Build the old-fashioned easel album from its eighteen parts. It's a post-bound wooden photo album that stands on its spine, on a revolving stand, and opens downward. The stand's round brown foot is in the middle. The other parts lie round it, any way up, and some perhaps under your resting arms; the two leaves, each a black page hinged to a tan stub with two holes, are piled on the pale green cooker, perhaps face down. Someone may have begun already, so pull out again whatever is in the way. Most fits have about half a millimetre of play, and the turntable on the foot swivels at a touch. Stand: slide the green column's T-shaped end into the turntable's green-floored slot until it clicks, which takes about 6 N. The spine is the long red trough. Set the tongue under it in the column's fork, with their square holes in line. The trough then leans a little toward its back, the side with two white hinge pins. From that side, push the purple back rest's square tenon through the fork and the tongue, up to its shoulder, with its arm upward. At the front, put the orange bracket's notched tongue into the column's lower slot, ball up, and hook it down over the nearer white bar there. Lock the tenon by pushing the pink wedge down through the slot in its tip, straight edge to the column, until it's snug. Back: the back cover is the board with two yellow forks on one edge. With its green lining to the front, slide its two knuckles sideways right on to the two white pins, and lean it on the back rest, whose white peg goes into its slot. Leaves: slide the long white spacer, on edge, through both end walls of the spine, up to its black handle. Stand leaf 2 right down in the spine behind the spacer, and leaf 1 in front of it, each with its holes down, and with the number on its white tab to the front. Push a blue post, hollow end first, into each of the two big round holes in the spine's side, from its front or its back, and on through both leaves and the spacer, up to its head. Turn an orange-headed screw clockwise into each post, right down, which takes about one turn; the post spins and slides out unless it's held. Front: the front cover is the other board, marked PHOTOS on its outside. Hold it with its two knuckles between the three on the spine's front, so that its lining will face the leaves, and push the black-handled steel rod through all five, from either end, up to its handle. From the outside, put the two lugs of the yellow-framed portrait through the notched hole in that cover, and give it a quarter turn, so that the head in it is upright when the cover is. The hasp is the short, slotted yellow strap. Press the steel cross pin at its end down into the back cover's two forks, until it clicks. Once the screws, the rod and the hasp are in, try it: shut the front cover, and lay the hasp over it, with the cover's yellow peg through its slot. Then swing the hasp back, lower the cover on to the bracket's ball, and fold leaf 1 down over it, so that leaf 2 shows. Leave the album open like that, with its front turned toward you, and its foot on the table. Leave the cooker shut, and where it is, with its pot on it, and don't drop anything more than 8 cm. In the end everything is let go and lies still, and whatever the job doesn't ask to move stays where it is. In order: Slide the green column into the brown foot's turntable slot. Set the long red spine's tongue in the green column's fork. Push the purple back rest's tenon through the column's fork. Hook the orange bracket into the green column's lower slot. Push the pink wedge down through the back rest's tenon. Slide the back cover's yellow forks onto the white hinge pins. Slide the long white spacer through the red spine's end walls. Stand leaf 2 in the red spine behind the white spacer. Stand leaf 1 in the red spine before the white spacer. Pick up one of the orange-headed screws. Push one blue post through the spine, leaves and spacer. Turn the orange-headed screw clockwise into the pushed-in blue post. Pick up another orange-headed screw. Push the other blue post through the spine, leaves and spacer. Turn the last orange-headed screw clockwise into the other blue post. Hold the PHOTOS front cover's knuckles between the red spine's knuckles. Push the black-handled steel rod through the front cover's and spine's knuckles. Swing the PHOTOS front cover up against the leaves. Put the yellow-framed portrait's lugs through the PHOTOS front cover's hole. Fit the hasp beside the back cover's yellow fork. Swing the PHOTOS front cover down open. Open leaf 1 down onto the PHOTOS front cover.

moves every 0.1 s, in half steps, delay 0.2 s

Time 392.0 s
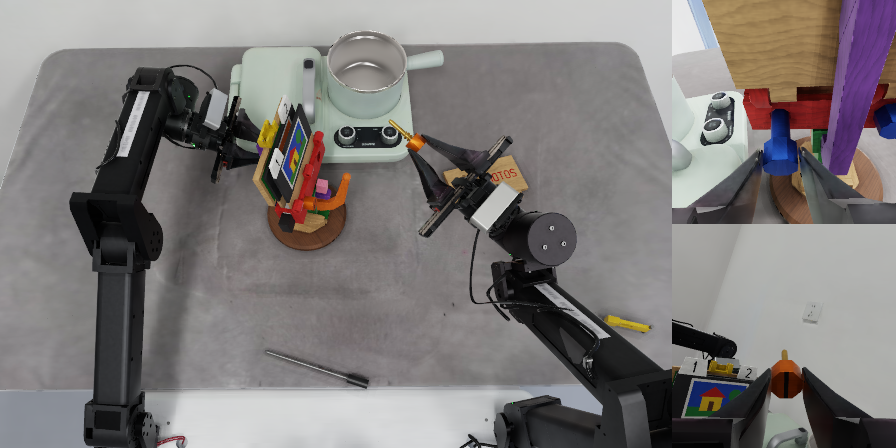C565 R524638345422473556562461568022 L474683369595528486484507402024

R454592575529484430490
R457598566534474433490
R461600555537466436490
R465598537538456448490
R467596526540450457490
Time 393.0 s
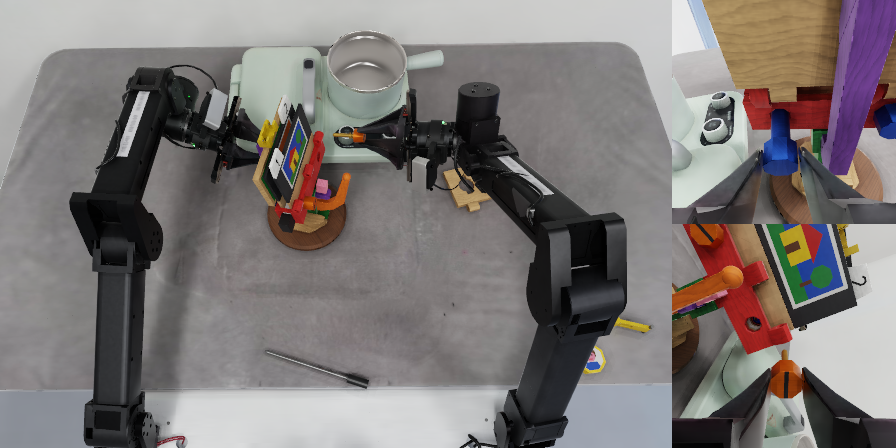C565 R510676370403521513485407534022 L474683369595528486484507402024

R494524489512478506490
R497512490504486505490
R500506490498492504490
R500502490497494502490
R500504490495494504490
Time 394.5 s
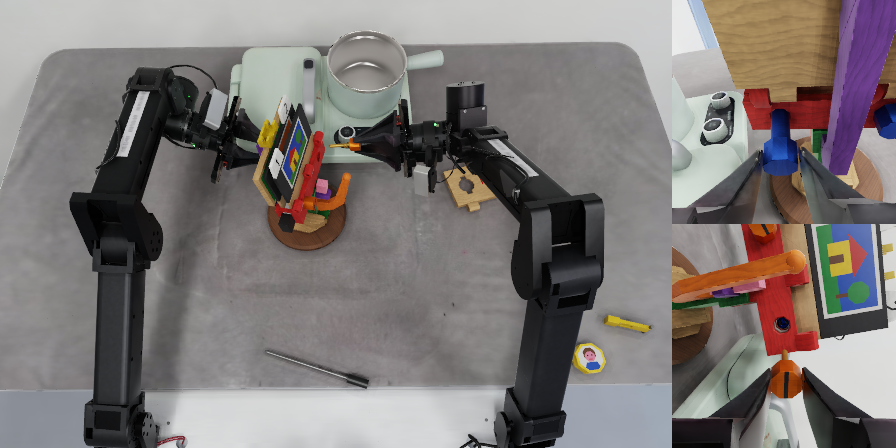C565 R509680370402519503482404521022 L474683369595528486484507402024

R498502491495496504490
R498504491494496502490
R500504493492496503490
R500502493495496504490
R500504493495496504490
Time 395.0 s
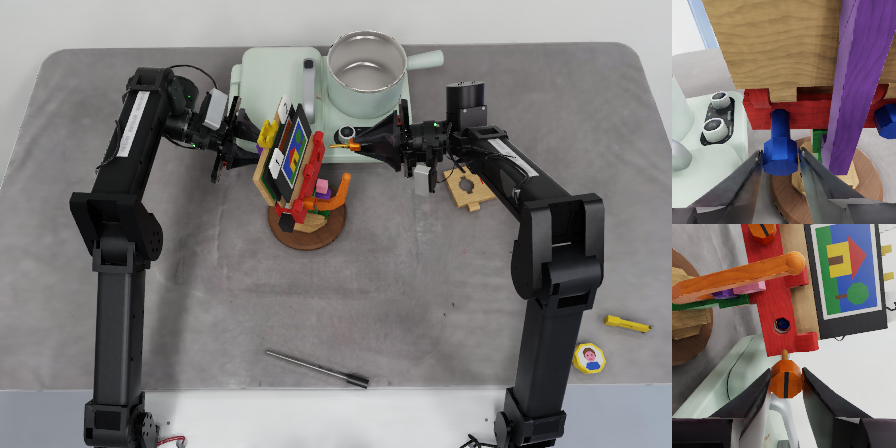C565 R509680370402519503482404521022 L474683369595528486484507402024

R500504493495496504490
R500504493494496502490
R500504493494496502490
R500506493495496504490
R500506493495496504490
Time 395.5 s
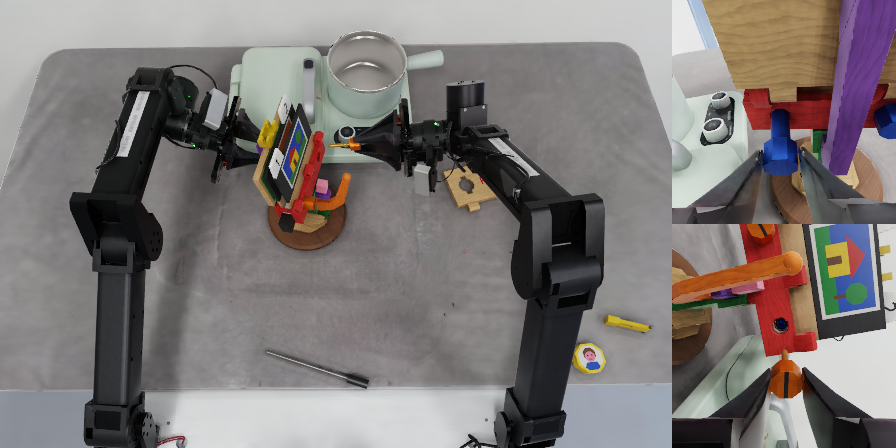C565 R509679370402520503481404521022 L474683369595528486484507402024

R500506493494496505490
R498506491492496503490
R498506491492496503490
R494506492492496503504 L499500498499500498500
R488508491492498503500
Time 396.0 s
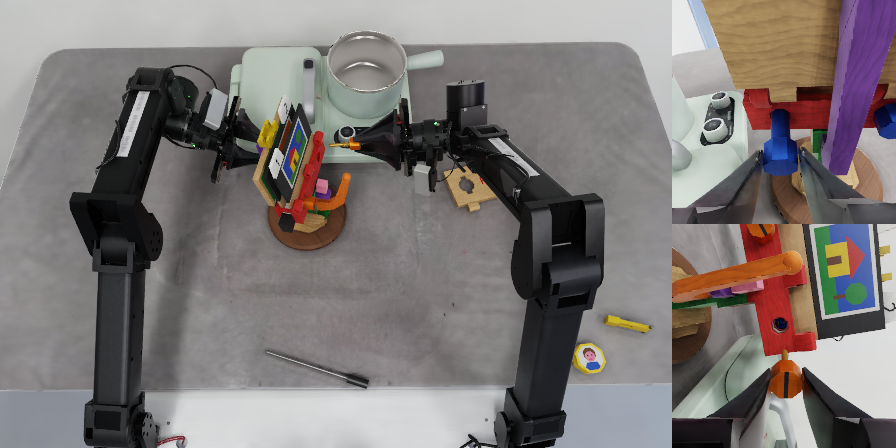C565 R509679370402519503482404520022 L474683369595528486484507402024

R484510492492498503500 L498500497499498498500
R482508493494498502500
R485502497494498502500 L497500502506496501500
R488504497494498502500 L500502507508498501500
R488506497494498502500 L503506513516498501500
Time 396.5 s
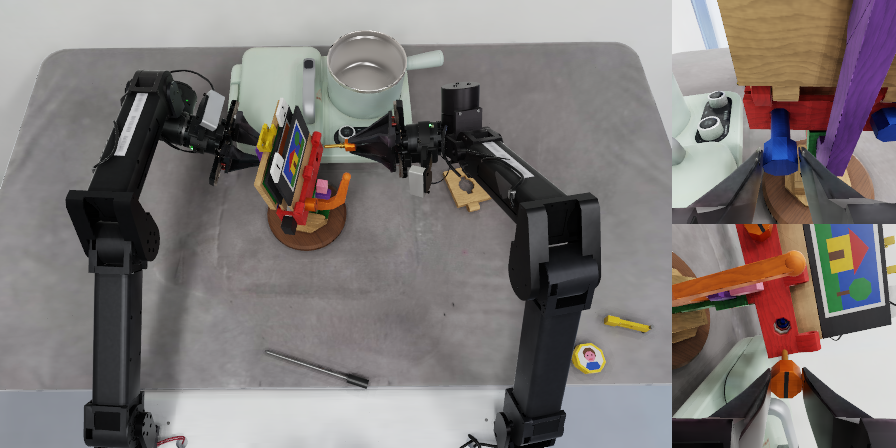C565 R506680370402519503482404521022 L472683367596525487487499401024

R489508499494498502500 L504506515520496497500
R490510497493496500500 L502508519524494499500
R490510497493496500500 L502510526533494500500
R490510497494498502500 L504510528536494500500
R490508497 L504510528537492502500
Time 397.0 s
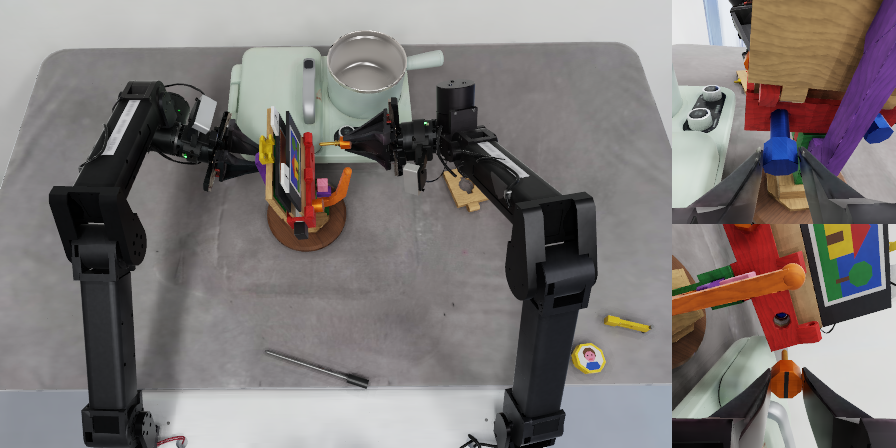C565 R504680371402519503482404522022 L471683364597521490492488401024

R490508497496498501500 L504508528536492505500
R492510496493496500500 L505508529536492505500
R494510495493496500500 L504508532536494505500
R495510494493496500500 L504508532535496506500
R496510495 L507506532536498508500
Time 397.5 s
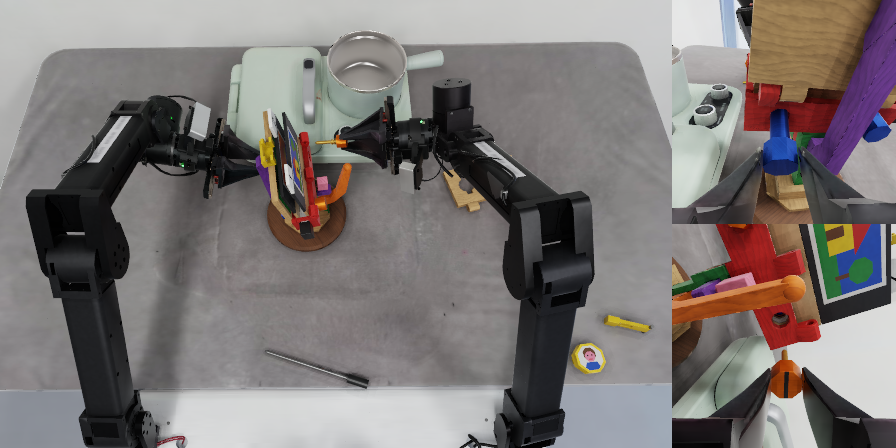C565 R503680372402519503483404522022 L470683363598520497500488401024

R496510495 L507506532538500506500
R498510494 L507506532536500505500
R498508494 L507504532536502505500
R498508494 L509504531536502505500
R498508494 L508504530538502504500
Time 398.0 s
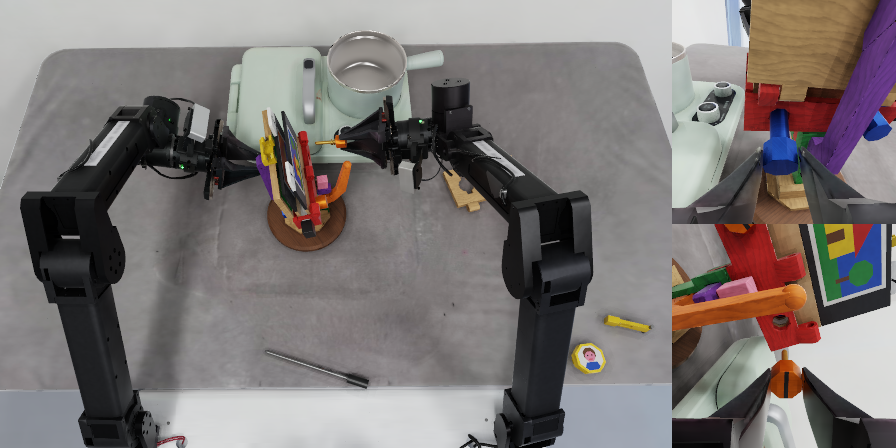C565 R503680372402519503482404522022 L469683363598521499501487401024

R498508494 L509504531538502504500
R496508495 L509504531538502504500
R496508495 L509504531536502505500
R497508492 L509502531536502505500
R497508492 L509504531536502505500
R498508494 L509504531538502504500
R498508494 L509504531538502504500
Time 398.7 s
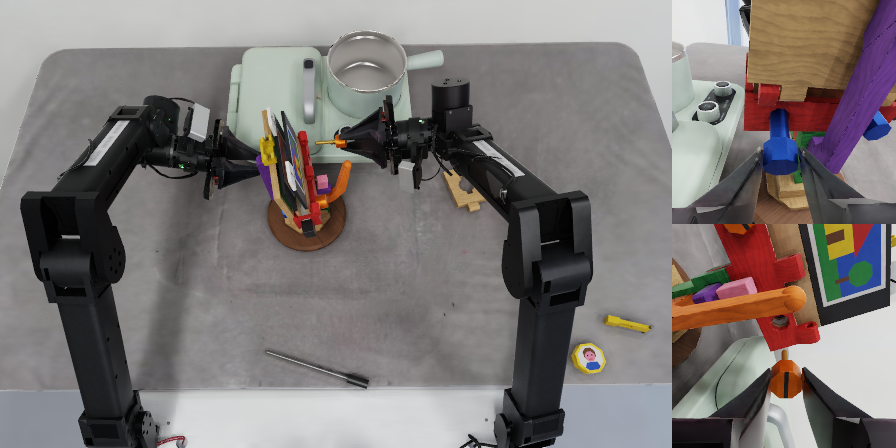C565 R503680372402519503482404522022 L469683363598521499501487401024

R498508494 L513502533536502508500
R497508492 L515500536535502509500
R498508494 L520500535535502509500
R498508494 L524498535535504506500
R498508494 L521498534536504505500
R498506494 L520500533535504503500
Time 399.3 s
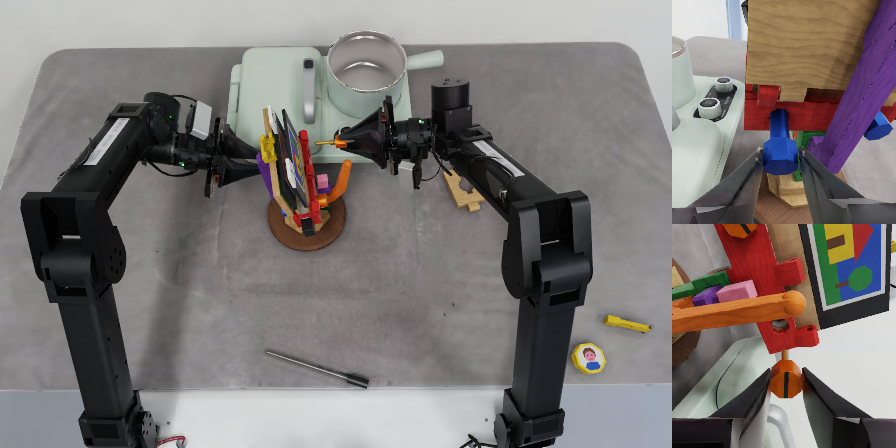C565 R503680372402519503482404522022 L470683364597525499502487401024

R498506494 L514500532534504502500
R498506494 L514500532534504502500
R498504494 L514500532536504500500
R499502496 L514500532536504500500
L514500532536502500500
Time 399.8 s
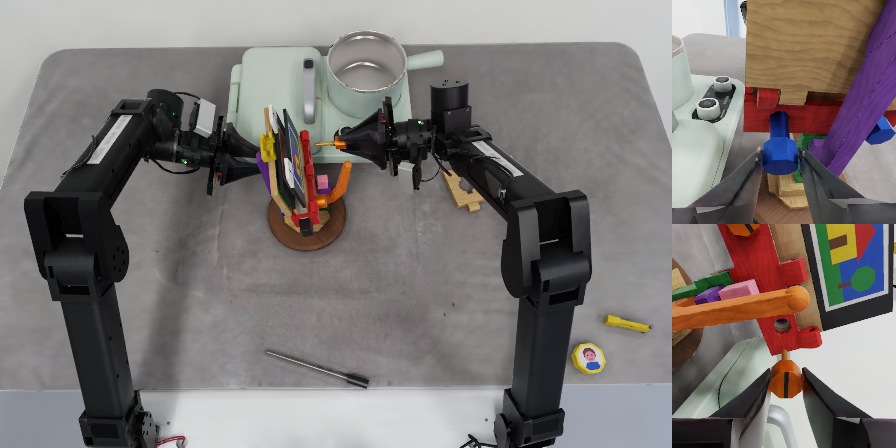C565 R503681371402519502482404523022 L471683364597526497501486401024

L514500532536502500500
L514500532537502502500
L514500532537502502500
L513500533537504502500
L514500532537504502500
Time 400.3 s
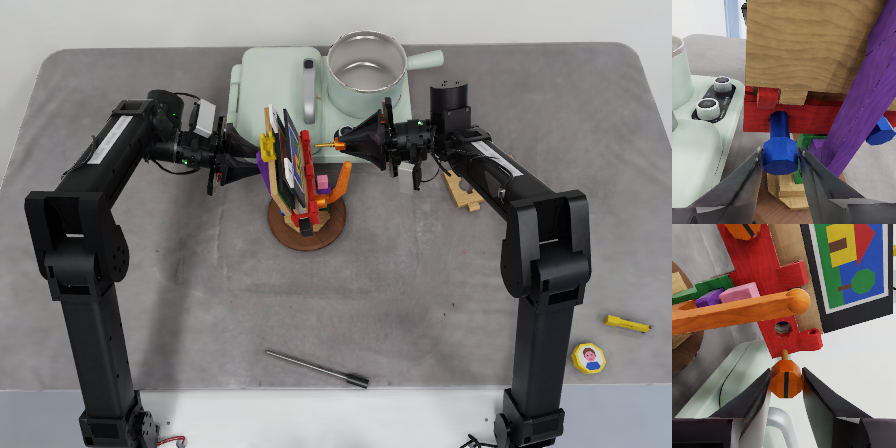C565 R502681371402518501482404524022 L471683364597525498501486401024

L513500530537502502500
L512500531538502501500
L513500533537502502500
L513500533537502502500
L512500531537502502500
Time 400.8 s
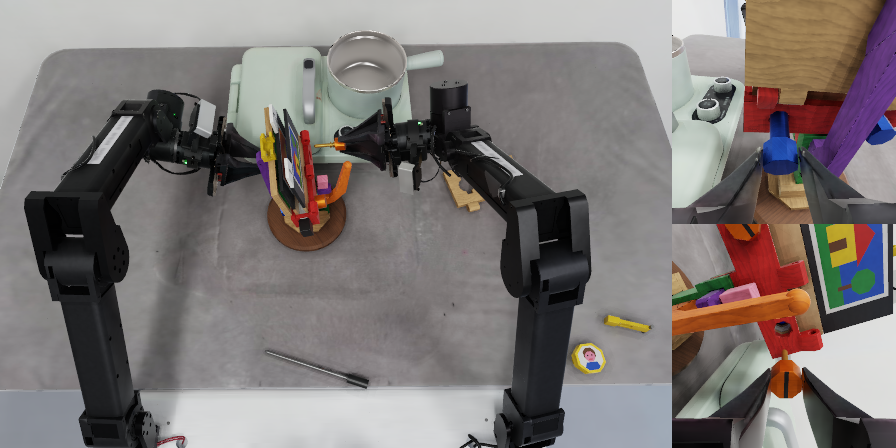C565 R502681371402518501483404524022 L471683364597525498501486401024

L516500531541496504500
L518500529545490506500
L524500535550492507500
L530496540553498507500
L534492537551502504500
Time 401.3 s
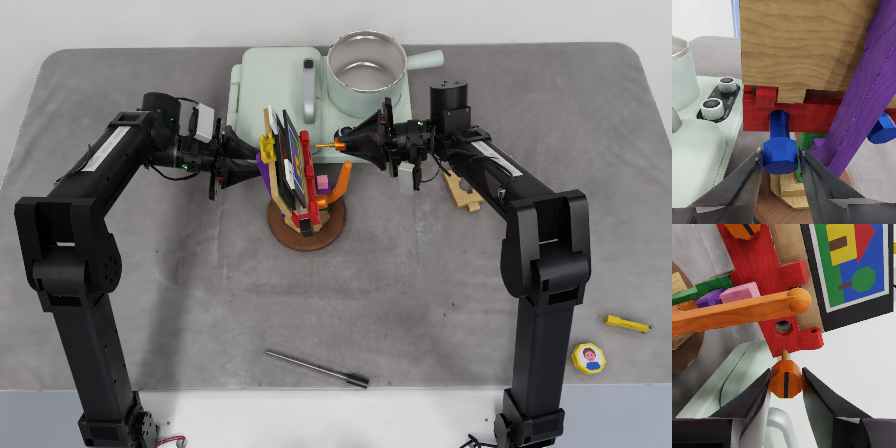C565 R502681371402518501483404524022 L471684364596527505507494400024

L534492534548502503500
L537490532537504502500
L537488532526506500500
L538488529516508498500
R496498498 L538488526510510497500
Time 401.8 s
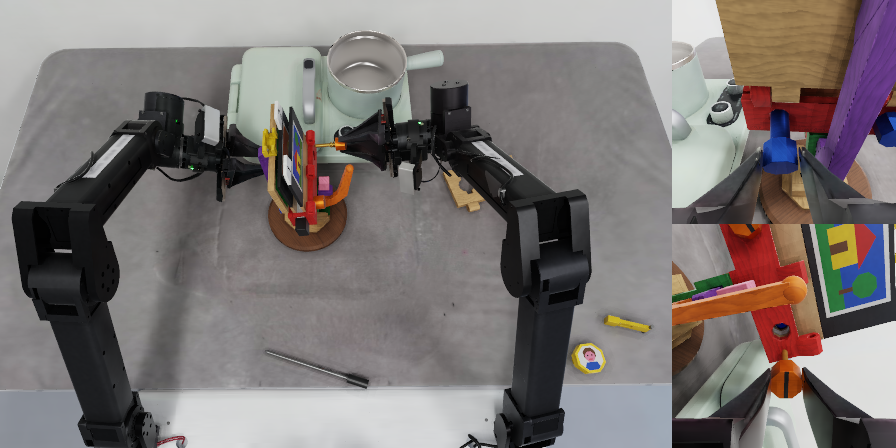C565 R503681371402518502483404524022 L473684365596529506507496400024

R495498496 L540484525514510495500
R495498496 L540484522518510494500
R492498496 L541482524531508494500
R492498496 L540482525542506493500
R492496496 L540482525548506493500
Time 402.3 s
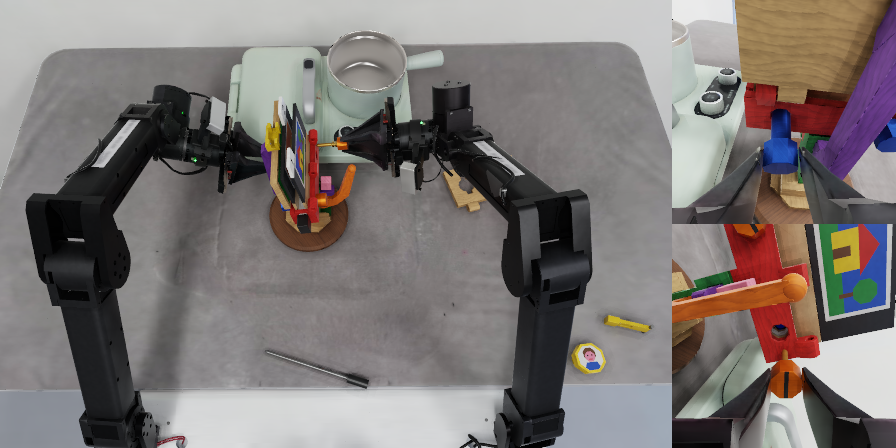C565 R504681372402519502483405524022 L474684366595530500506482402024

R492498496 L540482525548506493500
R492498496 L540482525545508496500
R492498496 L540482525542508496500
R492498496 L540484525542508496500
R492498496 L538484526540508497500
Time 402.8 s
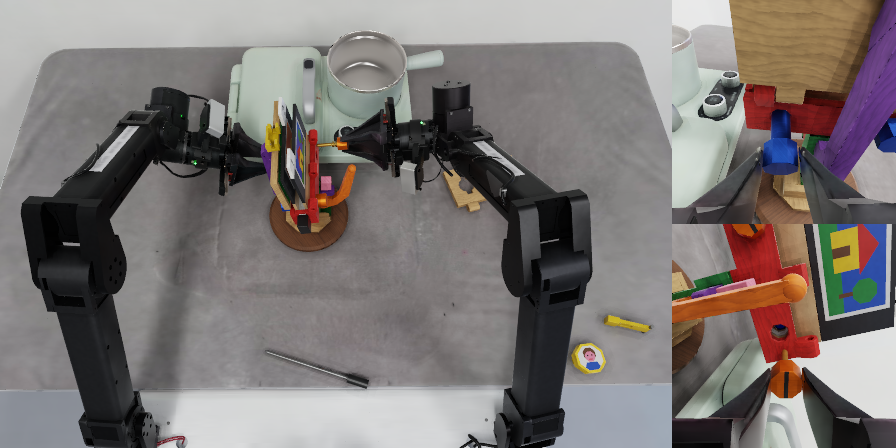C565 R504681371402518502483405524022 L474684365595530503508486401024

R493498498 L538482526539508495500
R493498498 L540484525539508495500
R493498498 L538482526539508495500
R493498498 L538482526540508497500
R493498498 L540482525540508497500
R495498496 L538484526539508495500
R495498496 L538484526539508495500
R495498496 L540482525539508495500
R495498496 L540482525539508495500
R495498496 L538482526540508497500
R495498496 L538482526540510497500
R496498498 L540484525539510495500
R496498498 L540484525541508494500
R498500497 L541482527541508494500
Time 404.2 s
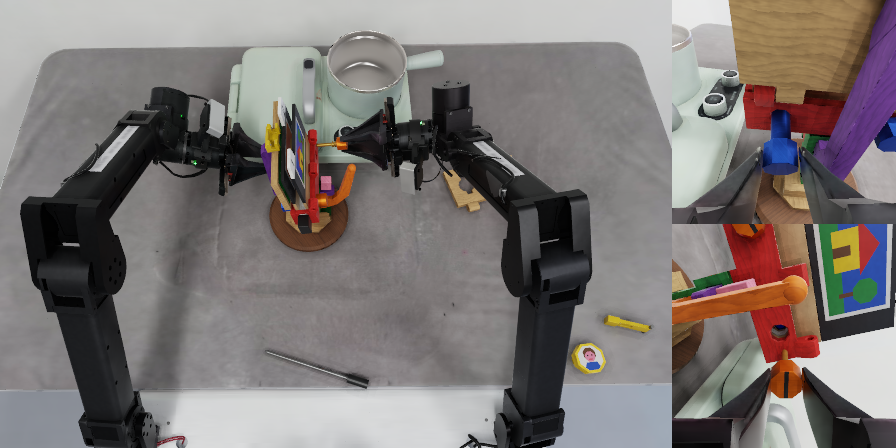C565 R503681372402518502483404524022 L474684365595530503508486401024

L539482528541508494500
L541482527541510494500
L541482527542510496500
R498498497 L541482527542508496500
L539482528541508494500
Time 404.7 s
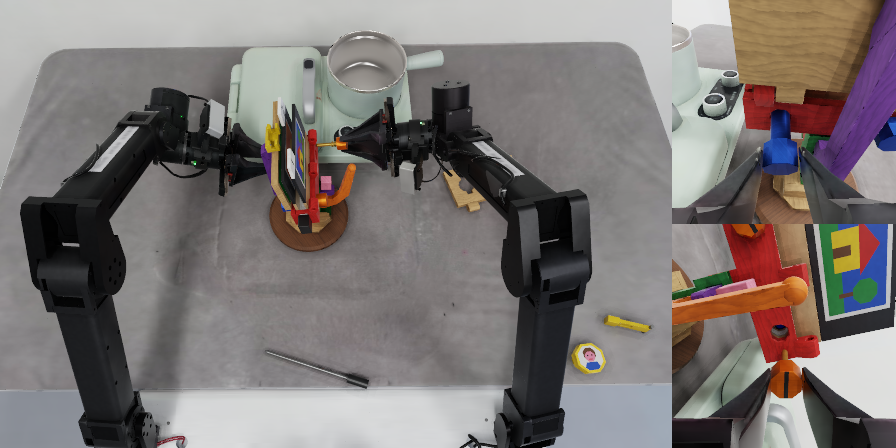C565 R503681372402518502483404524022 L474684365595530503508486401024

L539482528541508494500
L541482527542510496500
L539482528542510496500
L500500500500500500500
hold
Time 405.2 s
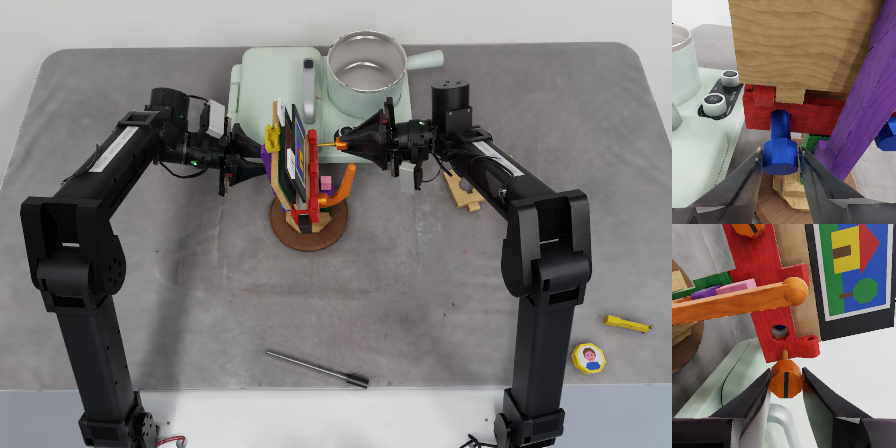C565 R503681372402518502483404524022 L474684365595530503507486401024

L508498507509502498500
R517500509 L519498521526504500500
R520500513 L520498523530504500500
R516502511 L515500519523504500500
R512500509 L505500509510502500500
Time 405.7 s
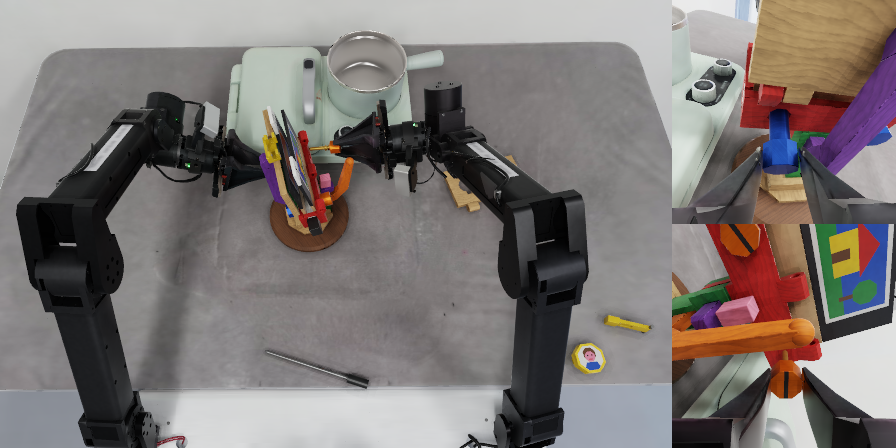C565 R501681370402518499482404524022 L472684362595530501509474404024

R512500509 L500500503504500499500
R513500510 L501500512513500497500
R513500510 L505502524524500499500
R512500509 L501500534531500501500
R512500509 L501500537534500502500
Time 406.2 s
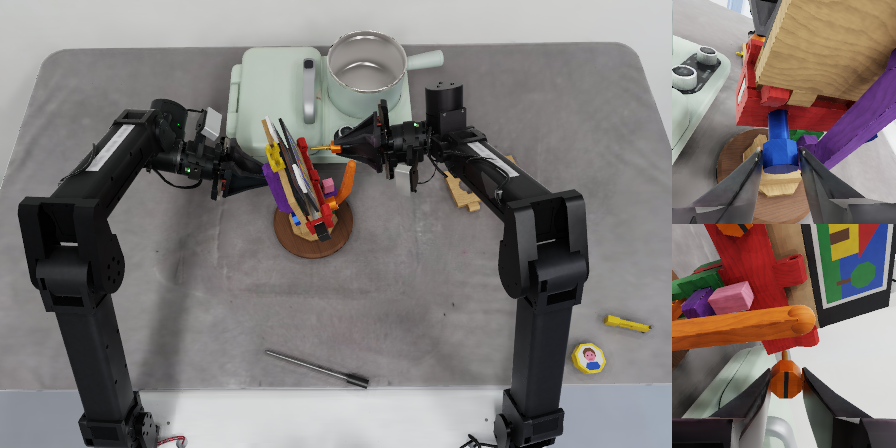C565 R501681370402518499482405524022 L472684358596529496508460409024

R513500510 L501500537534500502500
R513500510 L501500537536500500500
R512500509 L501500537536500500500
R512500509 L501500537536500500500
R513500510 L501500537536500500500
R513500510 L501500537536500500500
R512500509 L501500537534500502500
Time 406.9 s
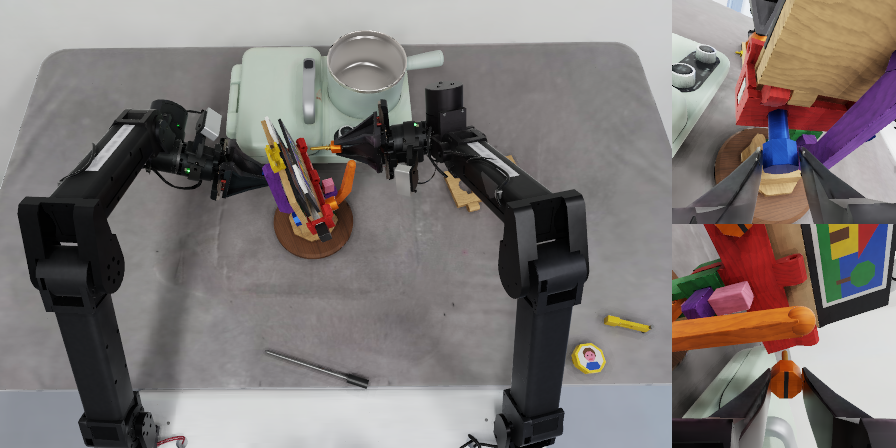C565 R501681370402518499482405524022 L472684358596529496508460409024

R512500509 L501500537532500503500
R513500510 L500500536531500501500
R513500510 L500498536530500502500
R512500509 L500498536530500502500
R512500509 L500498536528500501500
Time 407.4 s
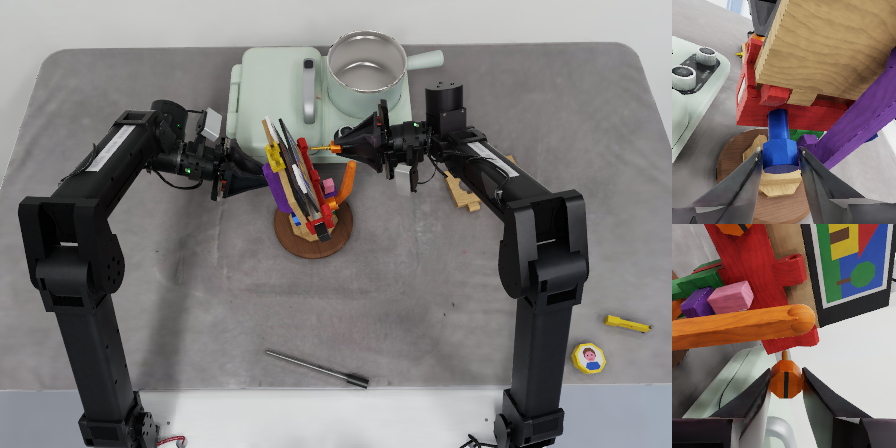C565 R501681370402518499482405524022 L472685358596529496508462408024

R512500509 L500498536528498501500
R513500510 L500498536528498501500
R513500510 L498498534528498501500
R512500509 L498498534528498501500
R512500509 L498498534528498501500
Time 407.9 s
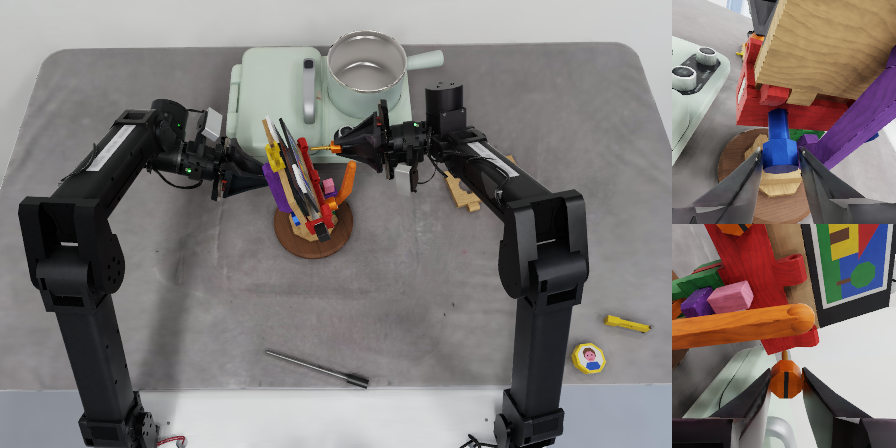C565 R501681370402518499482405524022 L472685358595530496508462408024

R513500510 L498498534526500500500
R513500510 L498498534526500500500
R512500509 L498498534527498499500
R512500509 L498498534527498499500
R513500510 L498498534526498500500
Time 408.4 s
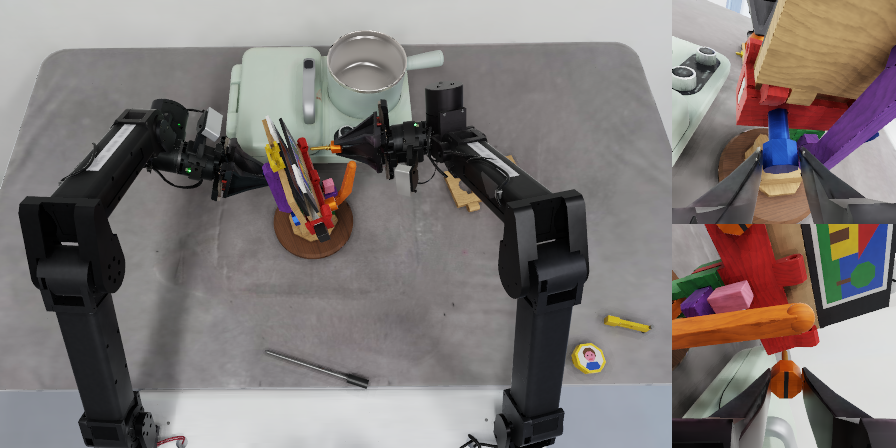C565 R501681370402518499482405524022 L472685358595530496508463407024

R513500510 L498498534527498502500
R512500509 L498498534527498502500
R512500509 L498498534527498502520
R512500509 L498498534526498500520
R513500510 L500494533526498498512
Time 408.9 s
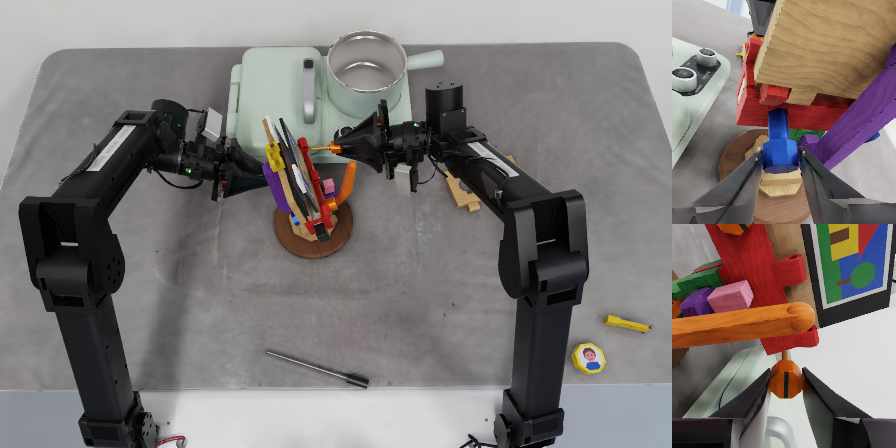C565 R501681370402518499482405524022 L472685358595531496508463407032

R513500510 L502490529523500497500
R509500508 L504490528523500497500
R508500507 L504490528523500497500
R508500507 L504490528522500496500
R508500507 L502490526522500496500
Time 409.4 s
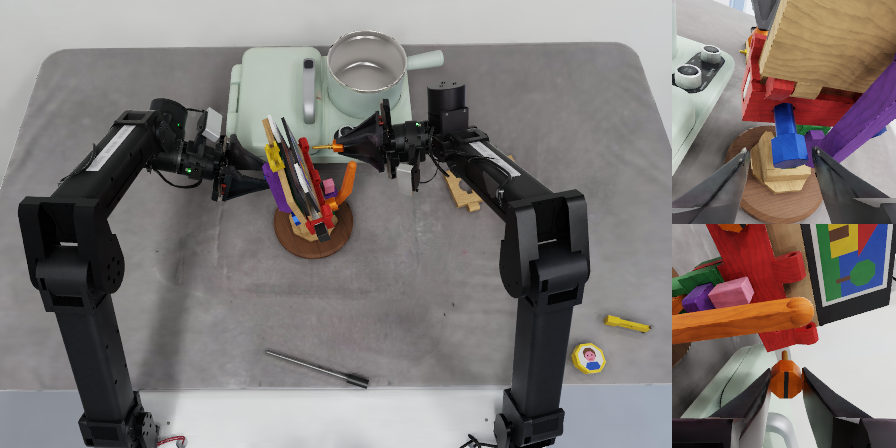C565 R502681370402518500482405524022 L472686359595531497509465407044

R508500507 L504490528522500496500
R506500505 L504490528522500496500
R504500505 L504490528522500496500
R502500503 L504490528522500496500
R504500505 L504490528522500496500
R504500505 L503492523520500497500
R502500503 L502494519515500496500
R502500503 L501496512512500499500
R502500503 L501498512509500498500
